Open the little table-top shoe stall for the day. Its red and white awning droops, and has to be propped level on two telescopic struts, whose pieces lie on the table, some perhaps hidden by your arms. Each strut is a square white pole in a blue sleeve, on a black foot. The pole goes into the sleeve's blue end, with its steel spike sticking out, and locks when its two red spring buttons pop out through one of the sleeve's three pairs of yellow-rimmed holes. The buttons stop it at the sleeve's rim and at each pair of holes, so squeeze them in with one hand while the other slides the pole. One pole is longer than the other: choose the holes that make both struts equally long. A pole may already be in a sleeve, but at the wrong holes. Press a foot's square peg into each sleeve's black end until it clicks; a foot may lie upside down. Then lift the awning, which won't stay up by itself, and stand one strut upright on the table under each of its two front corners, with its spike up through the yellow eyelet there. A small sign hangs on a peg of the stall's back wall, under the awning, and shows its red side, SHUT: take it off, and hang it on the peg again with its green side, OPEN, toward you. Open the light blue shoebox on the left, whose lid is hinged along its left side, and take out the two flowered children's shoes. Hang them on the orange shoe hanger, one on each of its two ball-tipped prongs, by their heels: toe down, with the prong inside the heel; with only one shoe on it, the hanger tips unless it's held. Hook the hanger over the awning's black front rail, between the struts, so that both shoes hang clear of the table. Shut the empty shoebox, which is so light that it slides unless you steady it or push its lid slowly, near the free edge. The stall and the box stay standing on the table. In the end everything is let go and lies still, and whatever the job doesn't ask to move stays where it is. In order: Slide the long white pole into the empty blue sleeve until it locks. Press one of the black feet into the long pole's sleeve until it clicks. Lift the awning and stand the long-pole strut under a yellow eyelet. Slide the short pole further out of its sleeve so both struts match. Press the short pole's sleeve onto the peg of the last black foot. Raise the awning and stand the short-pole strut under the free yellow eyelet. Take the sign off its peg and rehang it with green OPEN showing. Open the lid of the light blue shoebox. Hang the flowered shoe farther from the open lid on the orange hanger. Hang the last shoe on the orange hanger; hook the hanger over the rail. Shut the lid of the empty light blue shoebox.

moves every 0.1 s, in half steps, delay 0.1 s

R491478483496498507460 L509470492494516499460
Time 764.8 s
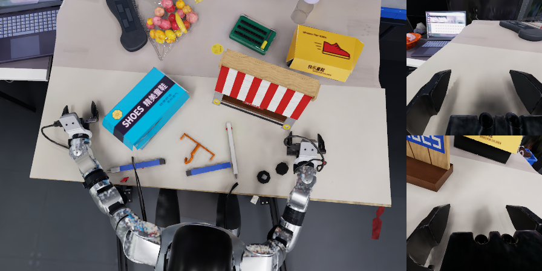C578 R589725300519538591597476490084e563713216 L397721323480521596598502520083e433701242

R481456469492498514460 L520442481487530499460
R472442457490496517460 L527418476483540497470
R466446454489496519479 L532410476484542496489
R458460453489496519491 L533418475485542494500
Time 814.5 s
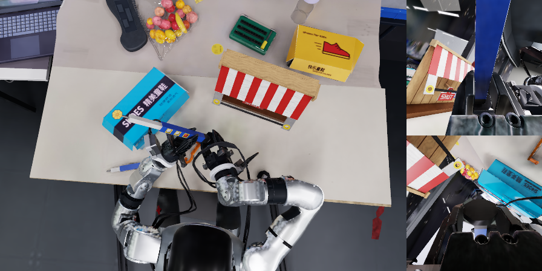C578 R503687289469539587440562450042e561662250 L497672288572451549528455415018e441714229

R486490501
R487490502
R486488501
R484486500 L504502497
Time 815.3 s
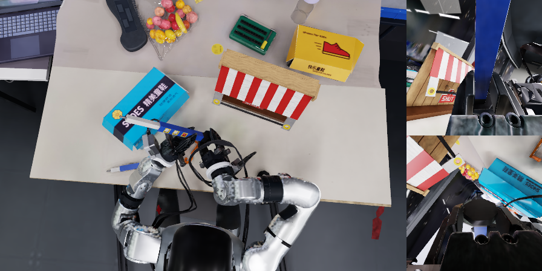C578 R502685290471541587441563450042e558660251 L496671288571450550529455415018e441714229

R489490499 L506504497
R489490499 L506506497
R489492499 L506506497
R489492499 L506506497
R485488498 L506504497
R482484499 L506506497
R479482500 L506506497
R477480501 L507506495
R478482499501498507490 L509508496
R480484498501498507490 L512510495497504505490
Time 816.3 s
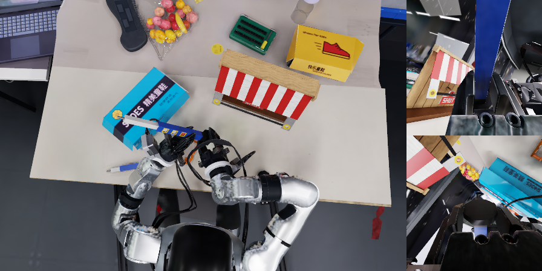C578 R501684290472541587441564451042e557659251 L495671288569449550529456415018e441714229

R490492497502498508490 L513512493497506505490
R498498495502498508490 L513510493497506505490
R496498495502496508490 L513510493495506504490
R497498496503496506490 L509508496
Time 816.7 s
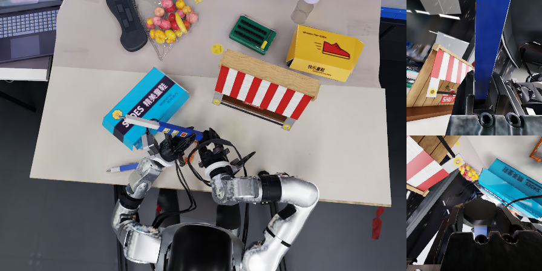C578 R501685290472542586440563450042e557659251 L496671288571450550529456415017e441714229

R501500498504496505490 L506504497
R504502497502498505490 L504504497
R505502498 L501500498
R505502498
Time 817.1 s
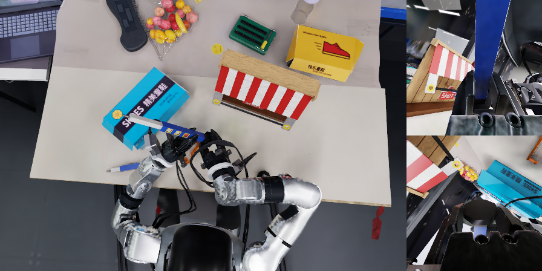C578 R502687289470541586440562449042e559661250 L497673288573452550528455415017e441714229

R509504500 L498496499
R509504500 L496494500
R508502502 L495494502
R505500503 L495494502
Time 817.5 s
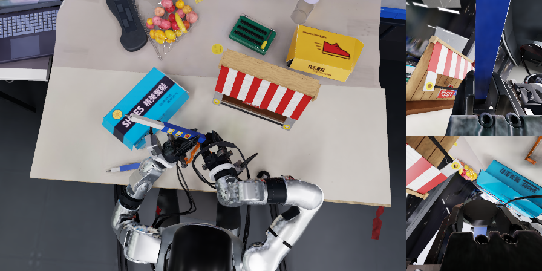C578 R503687288469540586440561449042e561662250 L497673287573453549527454415017e441714229

R505500503 L495494502
R505500503 L495494502
R505502503 L496494503
R503502502
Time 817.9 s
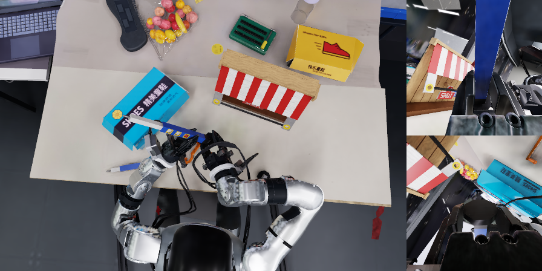C578 R503687289469540586439562450042e561662249 L497673287573452549527455415017e441714229

hold
hold
hold
R507504499
R510508499
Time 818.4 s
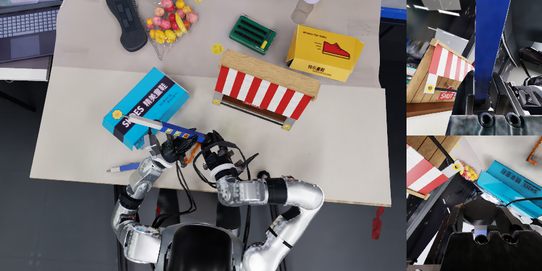C578 R504688289469540586439562450042e561662249 L497672288572452550528455415017e441714229

R512508500
R508508498
R510508499
R506508494
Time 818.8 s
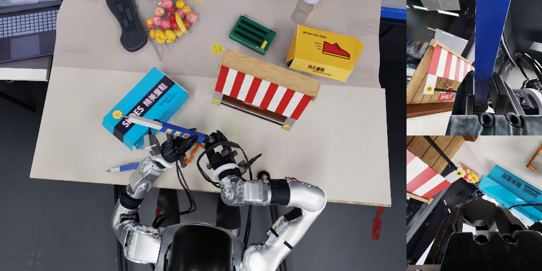C578 R507690289471540587439562451042e564664248 L497672287572451549527455415017e441714229

R500504496
R494500494
R493498496
R493498496
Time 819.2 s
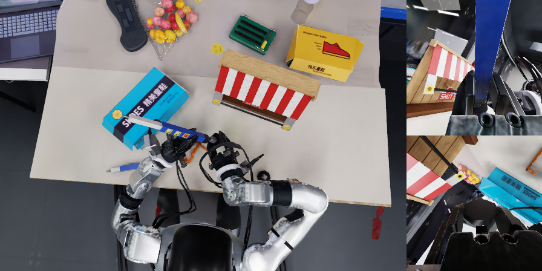C578 R508690289471540587439562451042e565665247 L497672288572452549528455415017e441714229

R493498496
R493498496
R495498497
R495498497
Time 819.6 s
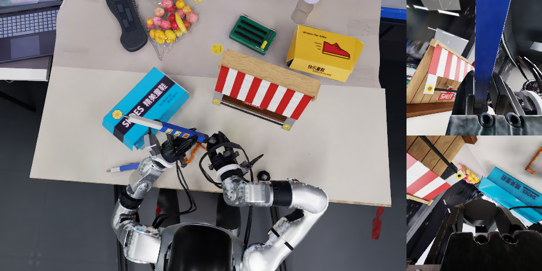C578 R508690289470540587439562450042e565665247 L497672288572452549528455415017e441714229

R497498498
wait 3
R497498498
R495496497
R489492499
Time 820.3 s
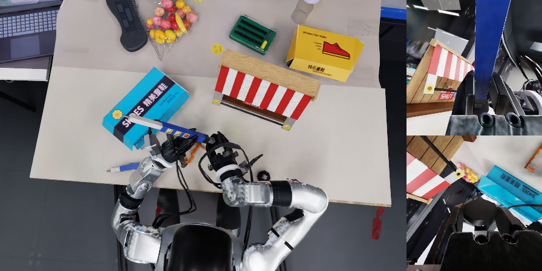C578 R507690288469540586439562450042e564664248 L497672288572452549528455415017e441714229

R487488499
R485488503
R485488503
R485490503
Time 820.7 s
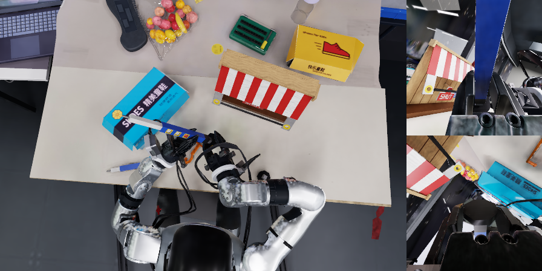C578 R504687288469539587439562450042e562662249 L497672287572451549527455415017e441714229

R486490501
R486490501502500501490 L503504499
R487488499503498504490 L505506498499502502490
R488490500 L506508497
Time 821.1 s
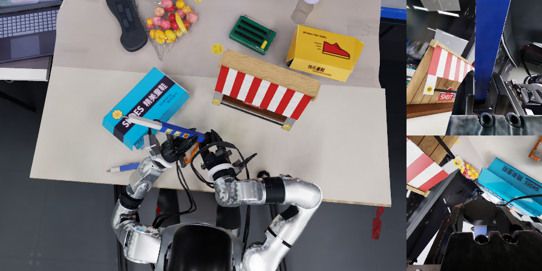C578 R502686289470539587439562451042e560661250 L497672288572451549528455415017e441714229

R485488498502496505490 L509510496
R480484498503496506490 L510512494498506503490
R480482498503496506490 L513512493495506504490
R479480497504494509490 L516516493495508504490
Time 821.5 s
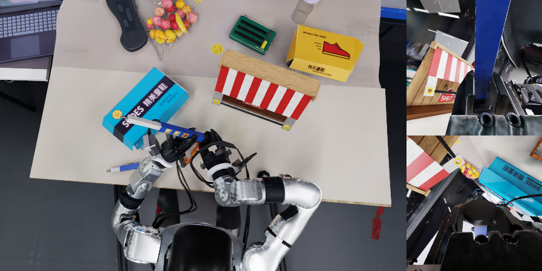C578 R502685289470539587439562451042e559661250 L496671288571450549528456415017e441714229

R474478497505494512490 L518518492494508506490
R474476497505494512490 L519518490494510506490
R474476497505494512490 L519518490494510506490
R477478496505494512490 L521520491493510508490
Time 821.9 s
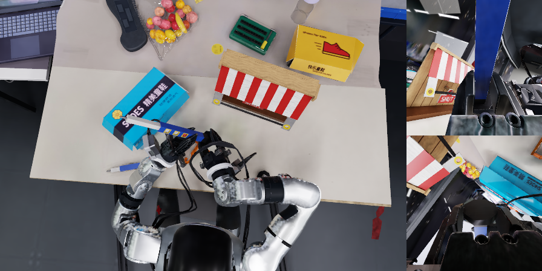C578 R502685289470538587439563451042e559661251 L496671288571450550528456415017e441714229

R477478496506494510490 L521520491493510508490
R477478496506494510490 L521520491493510508490
R479480497504494509490 L521522491493510508490
R479480497503494511490 L521522491493510508490
R479480497504494509490 L521522491493510508490
R477480496506494510490 L521522491493510508490
R477480496506494510490 L521520491493510508490
R479478497506494510490 L519520490493510508490
R474474497505494512490 L523524488493512508490
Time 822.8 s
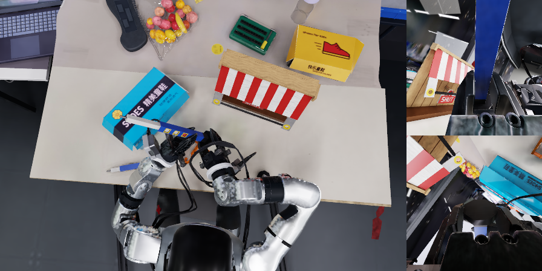C578 R502685289470538587439562451042e559661251 L496671288571450550528456415017e441714229

R470472497506492515490 L526526487492512509490
R470470497506492515490 L526526487492512509490
R464466494507492516490 L528528486492514509490
R462464495509492517490 L532530484490516510490
R463464493509490517490 L534532485490516510490
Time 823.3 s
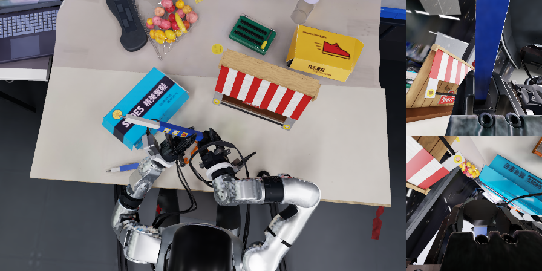C578 R501684290470538587439562452042e559661251 L495670288570449550529456415017e441714229

R464464494509490517490 L535532483490516513490
R466464495509492517490 L536532481491518511490
R467466493507492516490 L536534481490518513490
R467466493507492516490 L536534481489518512490
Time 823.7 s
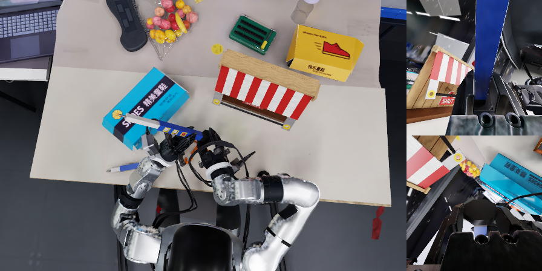C578 R501684290469537588438562452042e558661251 L495670288570449550529456415017e441714230

R467468493507492516490 L536536481489518512490
R467468493507492516490 L536536481489518512490
R467468493507492516490 L536536481490518513490
R467468493507490516490 L536536481490518513490
R467468493507490516490 L536536481490518513490
R467468493507492516490 L536536481489518512490
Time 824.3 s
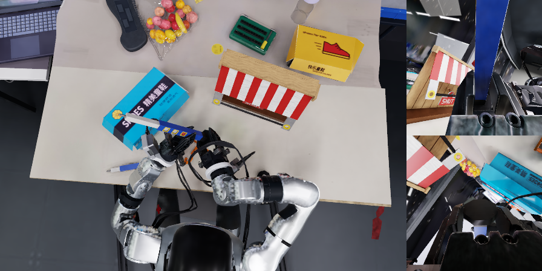C578 R501684290469537588438562452042e558661251 L495670288569449550529456415017e441714230

R476476493505494512490 L530532483491516511490
R485484494502496508490 L526528487492512509490
R492492493500496504490 L522524489493510508490
R498498495499498502490 L517520491494508506490
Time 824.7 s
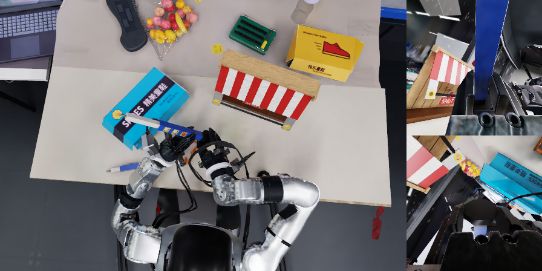C578 R501684290469537587438562452042e559661251 L495670288570449550529456415017e441714230

R497496496 L514518492496508507490
R499498497499498502490 L510514494497506505490
R501502498498500499490 L507512495498504503490
R504504500 L504510497
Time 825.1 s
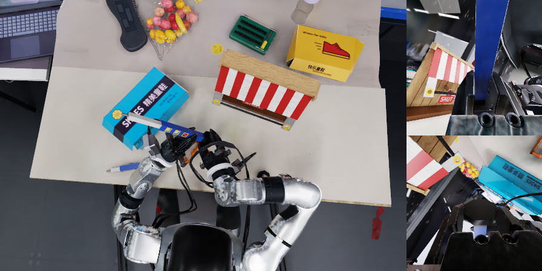C578 R502685289469539587439562450042e559661250 L496671288571450549527455415017e441714229

R504506500498500499490 L503508499499500502490
R504504500 L500506500
R506506501 L500504500
R509508500 L500504500
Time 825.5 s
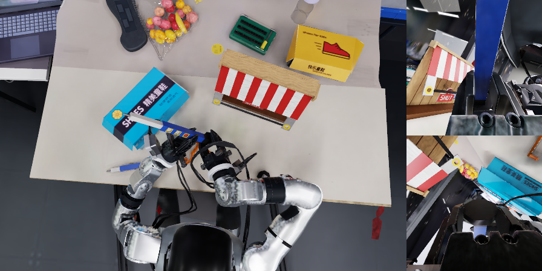C578 R502686289469540586439562450042e560661250 L497672288572451549527455415017e441714229

R511508501
R509506500
R508504502
R508502502 L496498503
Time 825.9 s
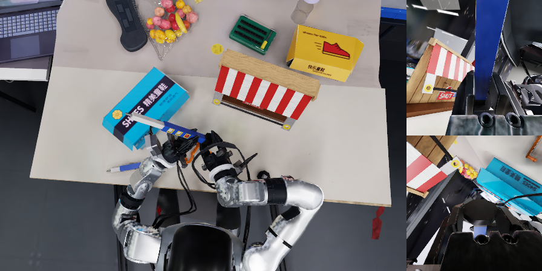C578 R503687288468539586440561449042e561662250 L497673287573451549527455415017e441714229

R507502504
R507502504
R507502504
R505502503
